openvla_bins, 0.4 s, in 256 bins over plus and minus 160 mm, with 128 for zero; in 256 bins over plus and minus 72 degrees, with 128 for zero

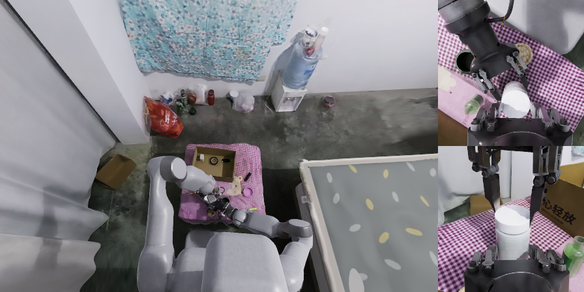R -83 357 1407, -73 -22 65, 57 -73 39, 50. L -78 328 1344, -3 45 89, -88 41 -24, 48. Camera 1446, 2 -46 -89

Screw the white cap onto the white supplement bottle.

128 127 128 128 128 128 133 128 129 128 125 164 196 12
